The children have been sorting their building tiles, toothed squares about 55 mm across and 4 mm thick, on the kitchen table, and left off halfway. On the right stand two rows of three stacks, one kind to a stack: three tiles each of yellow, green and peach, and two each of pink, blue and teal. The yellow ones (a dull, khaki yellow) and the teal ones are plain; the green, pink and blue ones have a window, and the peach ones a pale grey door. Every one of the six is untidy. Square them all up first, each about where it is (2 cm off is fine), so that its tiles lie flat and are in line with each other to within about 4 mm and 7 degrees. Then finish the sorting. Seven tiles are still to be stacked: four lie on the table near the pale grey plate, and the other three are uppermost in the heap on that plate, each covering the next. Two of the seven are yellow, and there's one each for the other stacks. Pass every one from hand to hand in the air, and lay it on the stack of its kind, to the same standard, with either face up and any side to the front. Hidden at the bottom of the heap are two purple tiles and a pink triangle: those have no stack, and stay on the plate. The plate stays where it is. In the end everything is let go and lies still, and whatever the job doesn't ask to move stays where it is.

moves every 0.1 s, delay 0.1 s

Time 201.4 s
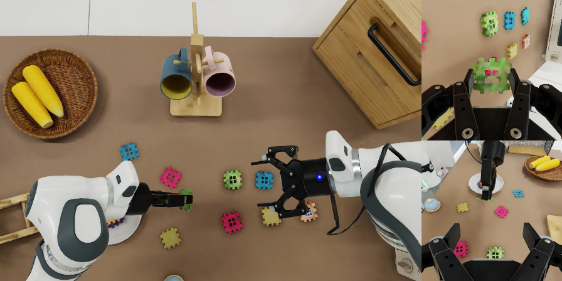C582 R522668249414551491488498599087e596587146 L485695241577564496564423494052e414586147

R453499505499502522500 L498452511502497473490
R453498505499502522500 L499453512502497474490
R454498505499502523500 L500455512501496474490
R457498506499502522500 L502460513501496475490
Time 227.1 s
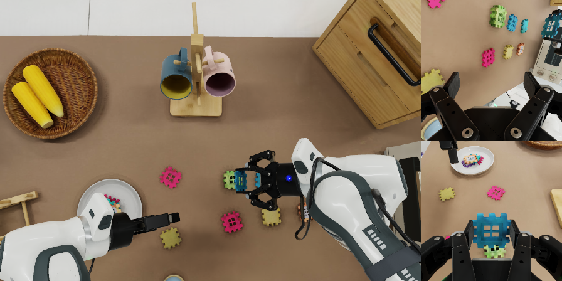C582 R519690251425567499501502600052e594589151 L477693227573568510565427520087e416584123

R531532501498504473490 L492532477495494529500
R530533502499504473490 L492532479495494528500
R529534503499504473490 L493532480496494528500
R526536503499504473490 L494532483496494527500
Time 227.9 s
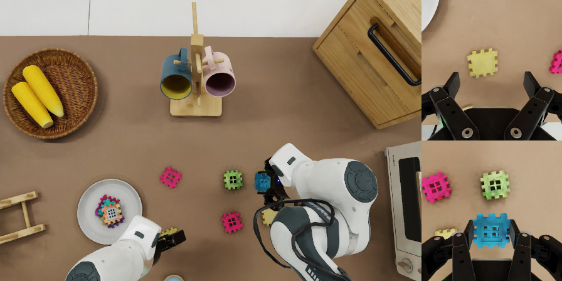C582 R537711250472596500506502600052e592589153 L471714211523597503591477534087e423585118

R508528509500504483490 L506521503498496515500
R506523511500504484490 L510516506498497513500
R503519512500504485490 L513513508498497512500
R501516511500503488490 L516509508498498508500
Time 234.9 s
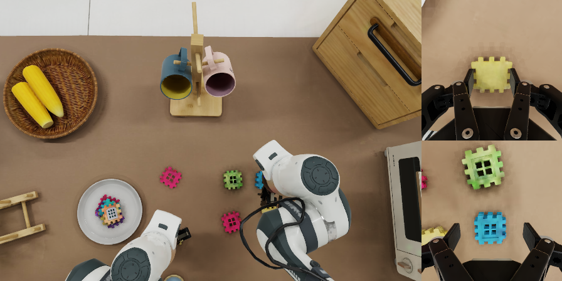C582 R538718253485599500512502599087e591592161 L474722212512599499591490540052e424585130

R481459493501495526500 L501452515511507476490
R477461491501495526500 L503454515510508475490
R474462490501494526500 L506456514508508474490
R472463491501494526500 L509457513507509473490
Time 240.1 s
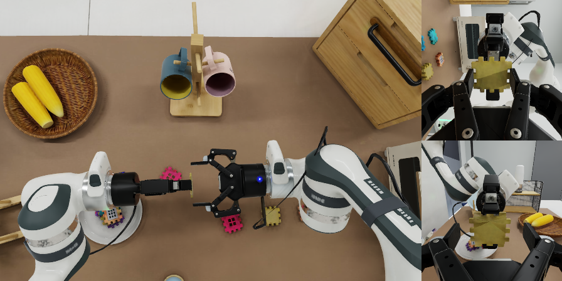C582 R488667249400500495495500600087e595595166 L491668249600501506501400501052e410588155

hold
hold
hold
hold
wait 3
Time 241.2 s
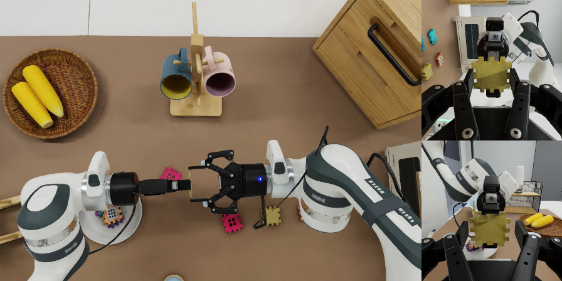C582 R488667249400500494494500600061e595595167 L491668249600501506501400500052e410588156

R500501500500500500489
R500501500500500500489
R500501500500500500489
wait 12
L501500499500500500535
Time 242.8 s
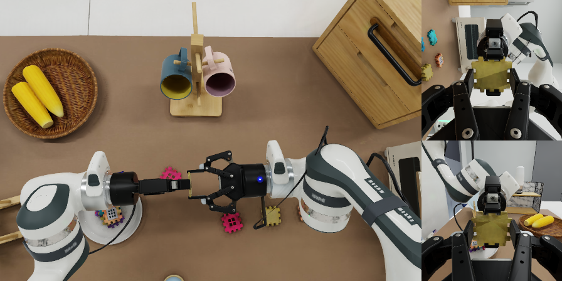C582 R488667249400499494494500600053e595595167 L491668250600501506501400500052e410588156

L501500499500500500535
L501500499500500500535
L499500501500500500524
L496500503500499500512
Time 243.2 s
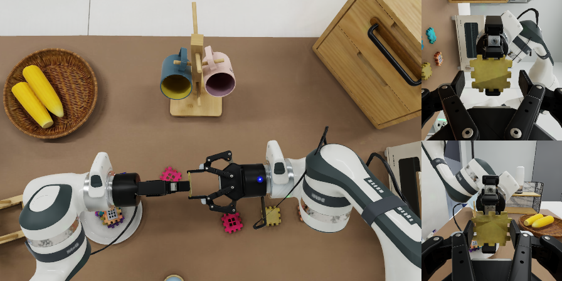C582 R488667249400499494494500600053e595595167 L492668248600500505500400500081e411588156

L495500503
L495500503
L495500503
L495500504
L495499504
L495499504
L495499504
R508501499500500496490 L489501503501500503500
R517504498500500493490 L483503503502501507500
R529511494500500485490 L476510503504503514500
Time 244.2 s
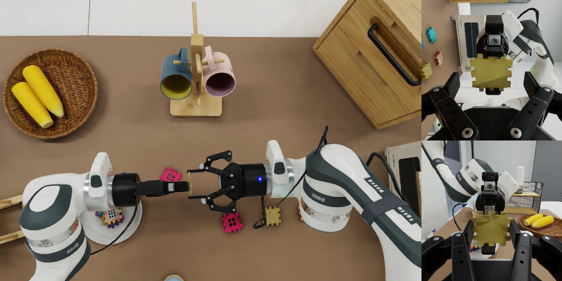C582 R488667249400500494494499600053e595595166 L492668248600501505501400500087e410588155

R539517488500500478490 L472515505505505521500
R545521483500500474490 L473521508506506525500
R546522478500500472490 L476524510506506527500
R546524476500500471490 L481527511505506528500
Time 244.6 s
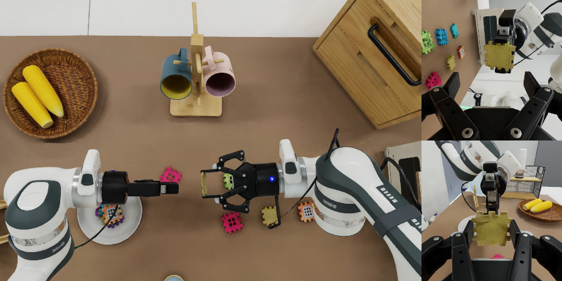C582 R497672249402517494493498600053e595592161 L484674248598519498519402493087e410588154

R545526475500501470490 L484529511505506528500
R545528475500501470490 L487530512505506528500
R545529475501501471490 L490531512505505528500
R545529475501502471490 L492531512505505528500
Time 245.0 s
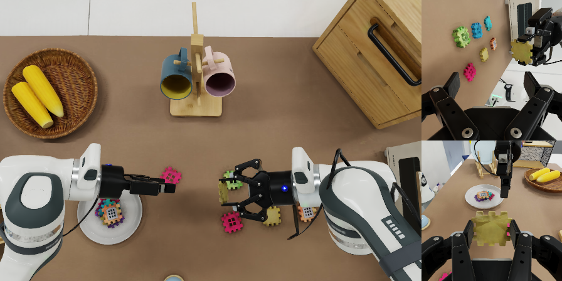C582 R508680244410543493492498600053e594588150 L479684249589545493544412483087e410588153

R545530476501502472490 L493532513505505528500
R543531476501502472490 L493533513505505527500
R541532477501502472490 L494534514505505527500
R539533477501502471490 L494535515506505527500
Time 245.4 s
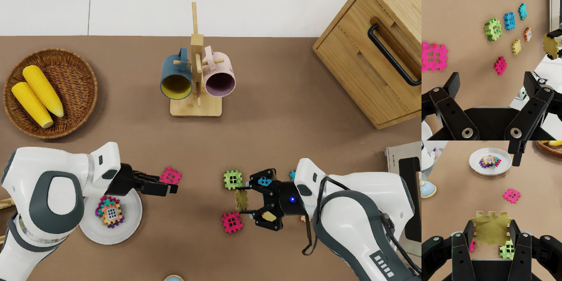C582 R520689239425566494491498600053e592587141 L476694249572569490565429473087e412588154

R538533477501502471490 L496536516506505526500
R537534478501502471490 L497536516506505526500
R536534479502502472490 L498536516506505526500
R535536480502503472490 L499536516506505526500
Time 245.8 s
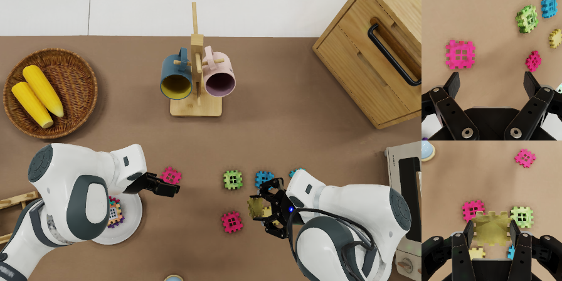C582 R530699233446584495490499599053e590586136 L473705250549587490579451462087e415589156

R535537481503503472490 L500535517507505525500
R533537483503502473490 L501534516507504524500
R530534486503502475490 L501532516507503522500
R525528490502503480490 L501525515506502517500
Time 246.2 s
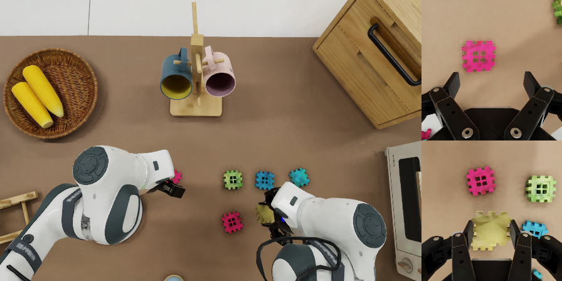C582 R538710228470595497489500599053e589586134 L472715251523597492585476453087e419591160

R519524493502503482490 L501521515506502516500
R515522496502503484490 L500517515505501515500
R512521498502502485490 L501515514505501514500
R509518499501502488490 L503512513505500511500
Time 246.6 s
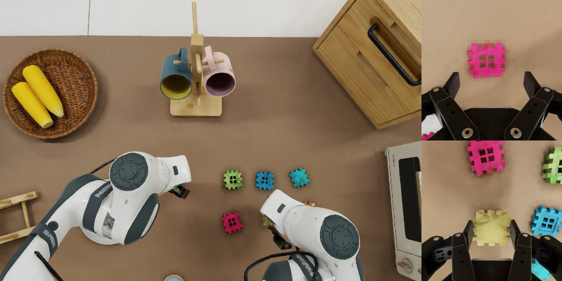C582 R544717226489599499489500599053e587586135 L471721252506600496585493447087e422594163

R507516500501502492490 L503510512504499507500
R505514501500502496490 L502509512503498504500
R504514501500502498490 L501508512502498502500
R504513501 L502508512502498501500
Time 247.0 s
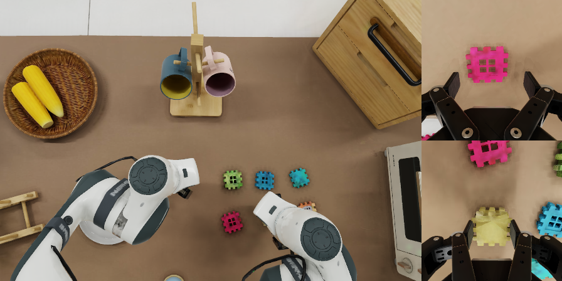C582 R545721225497600500489500599053e588587138 L471724252498600498584500446087e424595165

R503513501 L503508511502498501500
R503512500 L504508511502498501500
R503509500 L504506511503498500500
R503507499 L504504511503497500500
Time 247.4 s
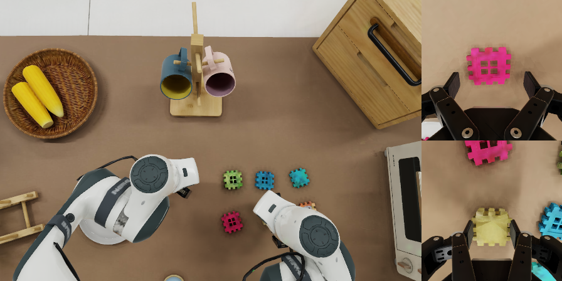C582 R545723225496600499489501599053e588587141 L470726252497600497584501445087e425596166

R503505500 L504502511503497500500
R503504500 L504502510502497500500
R503504500 L504502510502498500500
R503504500 L504502510502498500500
R503504500 L504502510502498500500
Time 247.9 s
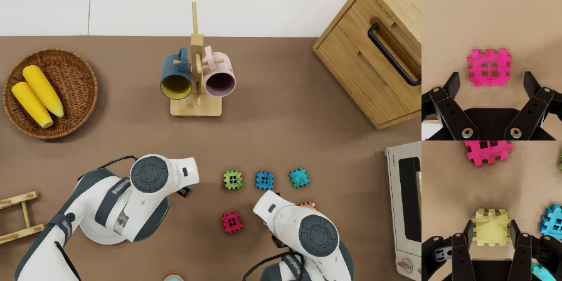C582 R545724225497600499490501599053e589587141 L470726252498600497584501446087e425596166

R503503499 L504502510502498500500
R502502499 L504502510502498500500
L503502509502498500500
L503502506
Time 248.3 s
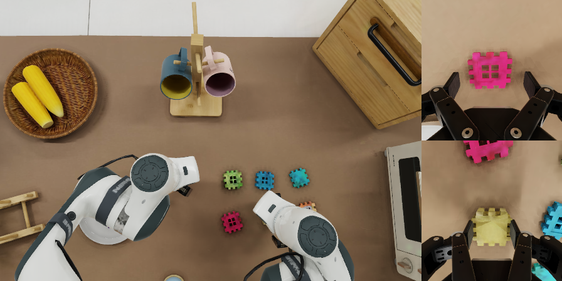C582 R546724225497600499491500600053e589587142 L471727254498600498584501446087e425596167

L502501503
hold
hold
hold
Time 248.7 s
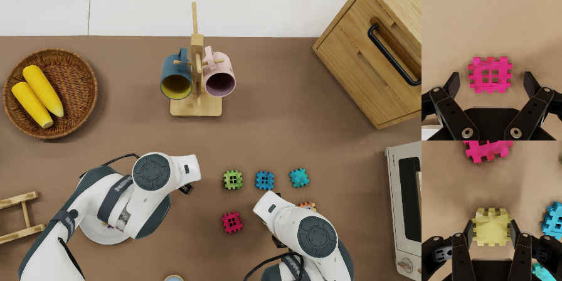C582 R546724225497600500491500600053e589587142 L471727254498600499585501447087e425597167

hold
hold
hold
hold
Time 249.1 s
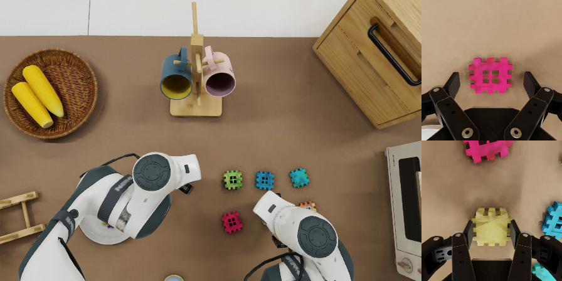C582 R546725225497600500491500600053e589587142 L471727255498600499585502447087e426597167

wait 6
R500500500500500500522 L499500500500500500460
R500500500500500500522 L499500500500500500460
R500500500500500500522 L499500500500500500460
R500500500500500500511 L500500500500500500472
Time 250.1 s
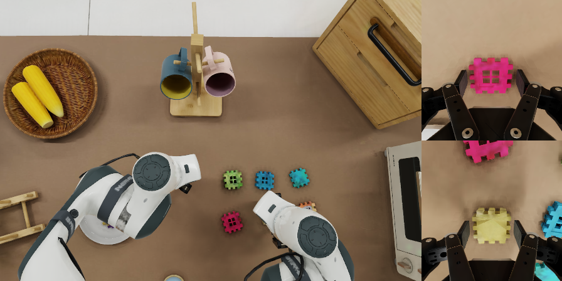C582 R546725225497600500491500600070e589587142 L471727255498600500585502447063e426597167

L500501498500500500485
L500502497500500500485
L500501498500500500485
L500501498
L499501498
L499501498
L499501498
R499492501500500502512 L499496498499499498490
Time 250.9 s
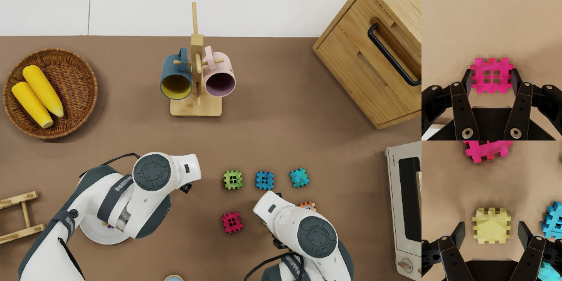C582 R546725225497600500491500600076e589587142 L471727255498600500585502447056e426597167

R498484501500501504512 L500490498499498496490
R493472503499501511510 L501480497497496489490
R490461505499499517500 L502470497495494482490
R486455506498498521500 L502463496494495477490
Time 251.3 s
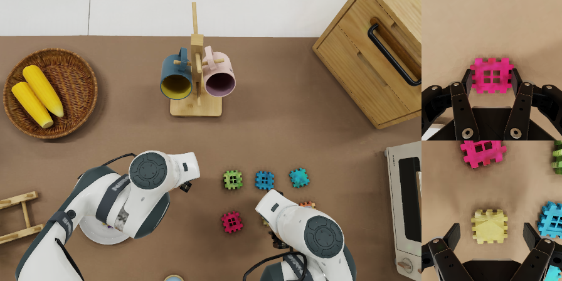C582 R544722226491600500494500600087e588587139 L472725255502600498587497451056e425596167

R480452507498497524500 L500460493494495475490
R473453507498496525500 L500460488494496475490
R469455508498496526500 L503460485493496475490
R466457509498496527500 L505460483493496474490
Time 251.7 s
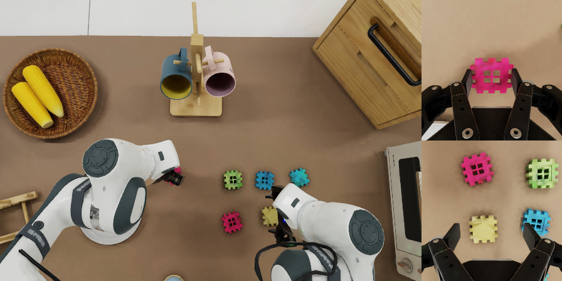C582 R541710229471596500496499600087e588586132 L473715257527596495587474459056e419593164

R464459510498496527500 L507459484494496474490
R462460512498496528500 L507460484494496474490
R461460513498496528500 L508460484495496474490
R459461514498496529500 L509459485495496474490
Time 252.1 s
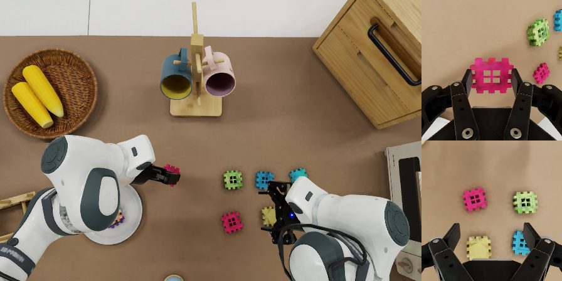C582 R533700232449586499497499600087e590586132 L474706256550586492581450469056e415591160

R458463516498496529500 L510459486496496473490
R458465518499496529500 L511458486496496473490
R458466519499496529500 L511458487496496473490
R457466520499496529500 L511458487497495473490
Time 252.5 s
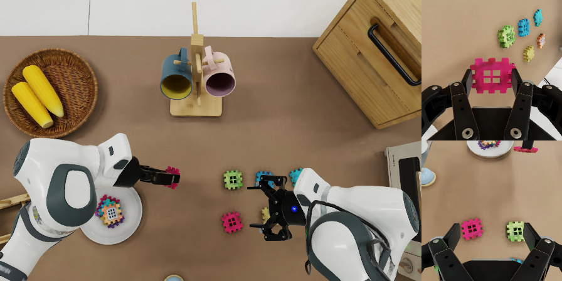C582 R523690236430571497497500600087e591586135 L477696254570571492568430478056e413589157

R457466520499496529500 L511457488497495473490
R457466521500497530500 L511457489497494473490
R457467522500497530500 L511456490498494473490
R458468522501497530500 L512457490498493472490
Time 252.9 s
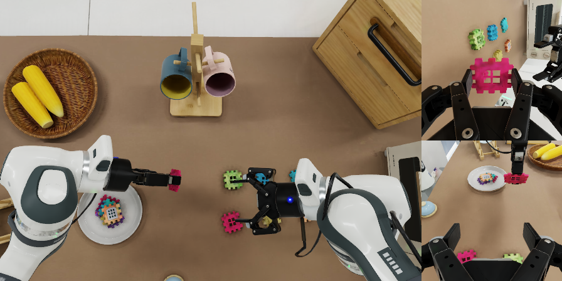C582 R512682239414551496496502600087e593587143 L480687252586551493550414488056e411589156

R458468523501498529500 L512457490498493472490
R459471523501498528500 L513460491499493474490
R463474521502499526500 L512463493500494477490
R467477519502499523500 L510467494500494480490
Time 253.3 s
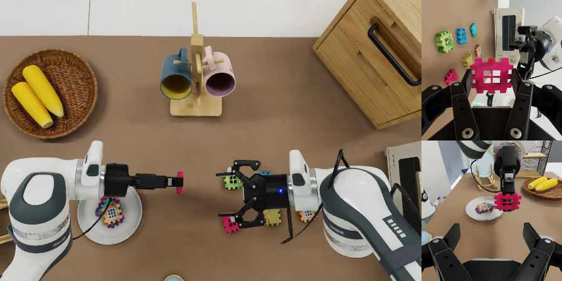C582 R501675243404529495495503600087e594589152 L485678251596528498528404497056e410588155

R472481516502499521500 L509470495501495481490
R475483514503499519500 L508474496501495483490
R479484513503500517500 L506478497502495484490
R481486512503500515500 L505481498502495486490
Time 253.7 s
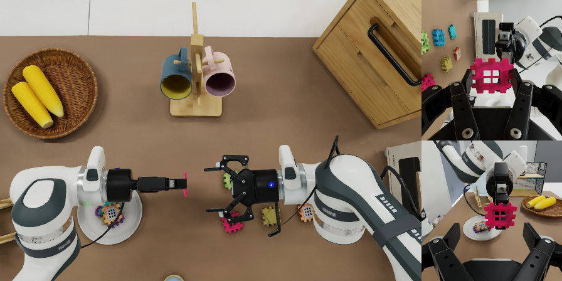C582 R494671246401513494494504600087e594592159 L488673250599513502513401502056e410588155

R484487511503500514500 L504483499503496488490
R485488510503500511500 L505486500503497491490
R485489509504500508500 L506487501504498493490
R485489509504500507500 L507487501504499495490
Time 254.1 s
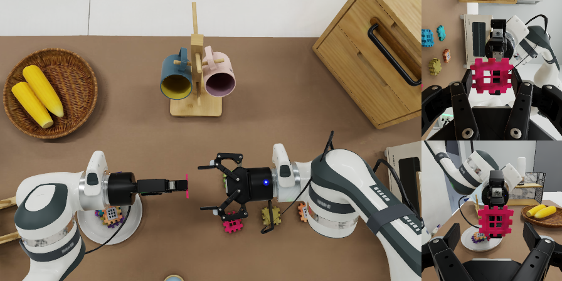C582 R491670247400505494494504600087e595593164 L489671249600506505505400504056e410588155

R487489508504500506500 L506488502504499495490
R490490508504501505500 L504489502504499495490
R493492508504501505500 L503489503504499496490
R494493508504501505500 L503489503504499496490
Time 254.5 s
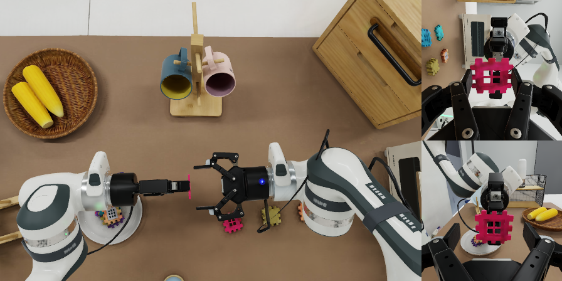C582 R489669247400504493493504600087e594594165 L490670248600505505505400504056e410588155

R494493508504501505500 L502489503504499496490
R494493508504501505500 L502489503504499496490
R494493508504501505500 L502489503504499496490
R494493508503501505500 L502489503504499496490
R495495507503501504500 L502489503504499496490
R497497505502500503500 L502491502504499496490
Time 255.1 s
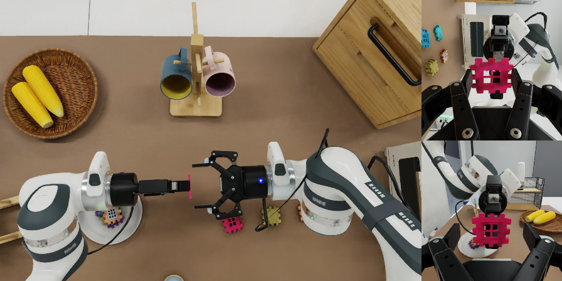C582 R488668248400502494494502600087e594594165 L491670249600504505504400503056e410588155

R499497503 L501493502503499497490
R500497503 L499496501
R500497502 L499498501
R500497502 L498498501
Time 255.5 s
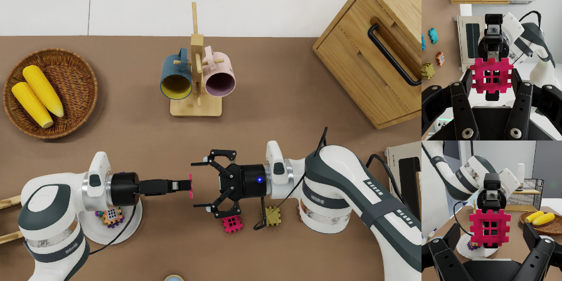C582 R488668249400501494494501600087e594595166 L491668249600502506502400501056e410588155

R500497501 L498498500
R500497501 L499499500
R501498501 L499499500
R501498502
R501498502
R501498502 L498499500
R501498501
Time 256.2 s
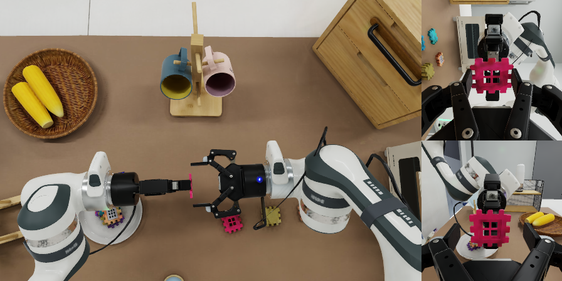C582 R487668249400501494494501600087e594595166 L491668249600501506501400501056e410588155

R501498501
hold
hold
hold
hold
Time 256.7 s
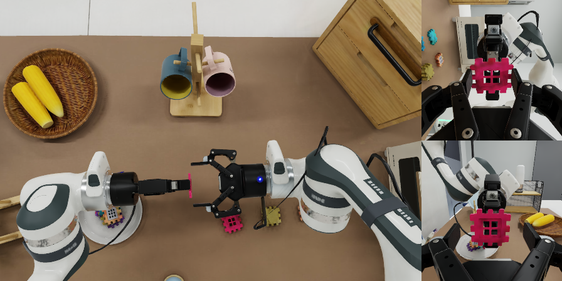C582 R488667249400500494494500600087e594595166 L491668249600501506501400500056e410588155

hold
hold
hold
hold
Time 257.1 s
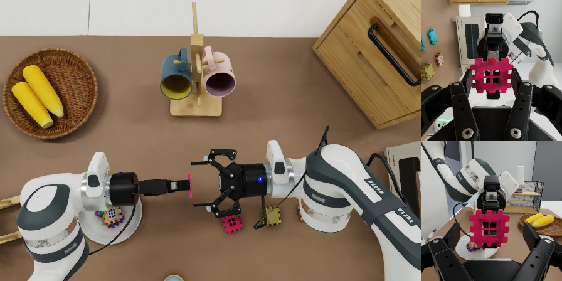C582 R488667249400500494494500600087e594595166 L491668249600501506501400500056e410588155

R500500500500500500460
R500500500500500500460
R500500500500500500460
R500500500500500500474
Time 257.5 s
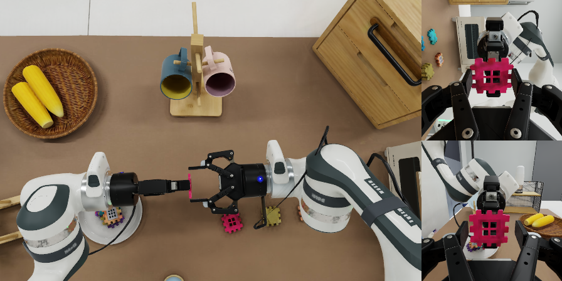C582 R488667249400500494494500600060e594595166 L491668249600500506500400500056e410588155

R500501501500501499489 L502501498
R500501501500501499489 L502500498
R500501501500501499489 L502500498
L502500498
L502500498
L502500498
L502500498
L502500498
L502501498
L502500498
L502500498
L502500498
L502500498
L502500498
L502500498
L502500498500501501531
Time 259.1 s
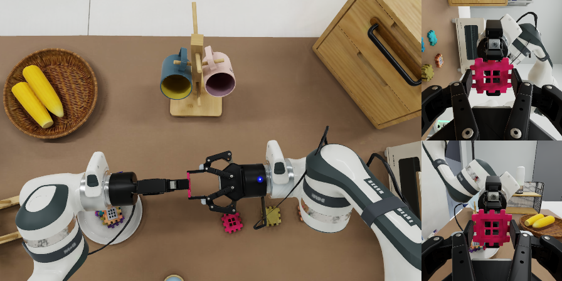C582 R488667249400499494494500600053e594595166 L490667250600500507500400500056e410588155

L502500498500501501531
L502501498500501501531
L501501500500500501521
R500499498 L498501502500500501508
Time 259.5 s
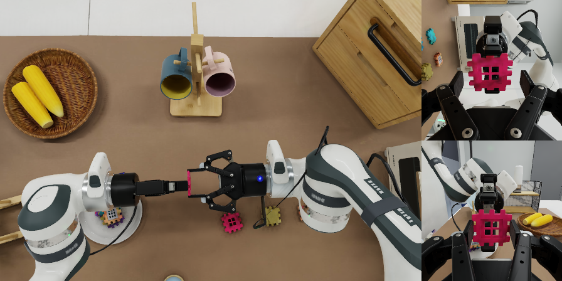C582 R488667250400500495495500600053e594595166 L492667249600500506500400500083e410588155

R500499497 L496501503
R500499498 L496501503
R500499498 L496501503
R500499498 L496501503
R500499498 L496501503
R500499498 L496501503
R500499498 L497501502
R507501496501499497490 L490502500499499504500
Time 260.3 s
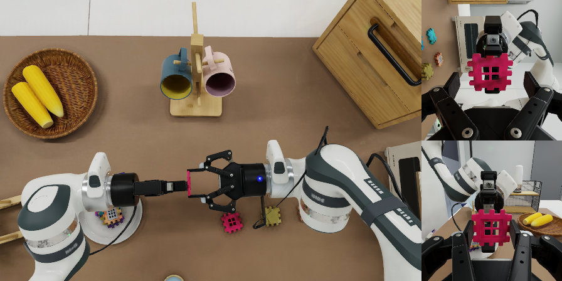C582 R488668250400500495495500600053e594595166 L491668249600500506500400500087e410588155

R514504495501498494490 L484503499499499507500
R522512490502497486490 L472507495497498514500
R529519485503497480490 L464510492496497521500
R531523479502497476490 L459512488495495525500
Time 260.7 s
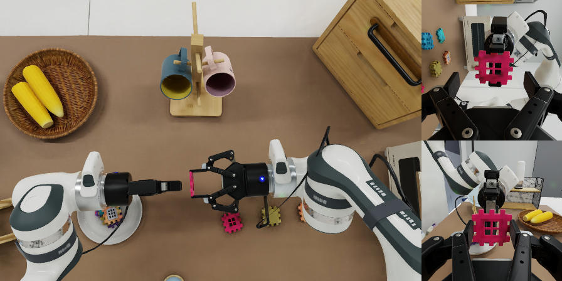C582 R490669249400507494494497600053e594594164 L486670249600508505508400500087e410588153

R530524475502497474490 L458513485494495527500
R529527472502498473490 L458515482494494527500
R527529472502498472490 L459517481494494527500
R525531471502498472490 L460520481494494527500
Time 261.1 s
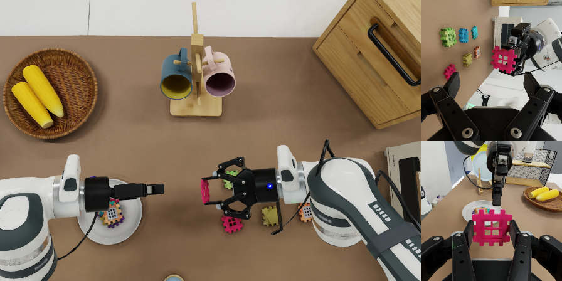C582 R497677244405531492489494599053e593590156 L474675246594534506534406504087e409585143

R523532471502498472490 L460522481494494527500
R522533472502498473490 L461523481494493527500
R522534472502499473490 L462524482495493526500
R521535473502499473490 L463525482495493526500
